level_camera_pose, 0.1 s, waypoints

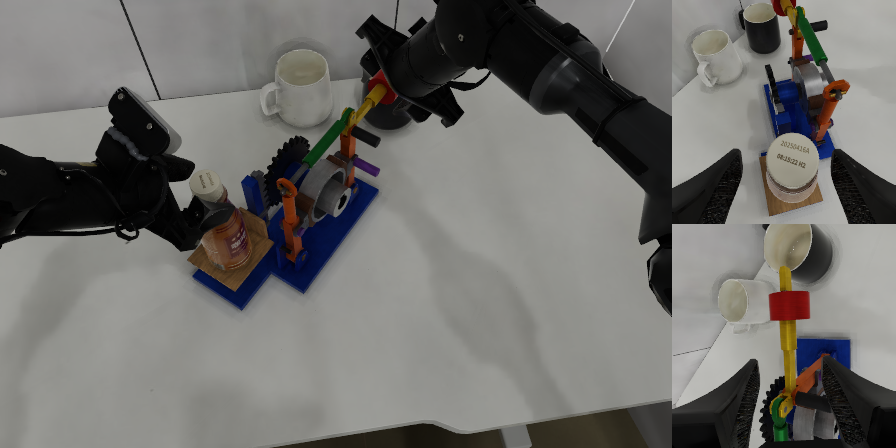R 62 476 467, -28 84 47, 72 51 -48, 47. L -144 481 322, 52 70 49, 67 2 -74, 67. Camera 687, 0 86 50, 100 0 0
R515619367472584547572551452047 L464620331552570549567502426067

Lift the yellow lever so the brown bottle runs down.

R516619367473584548571551452047 L459615326552570548567501426067
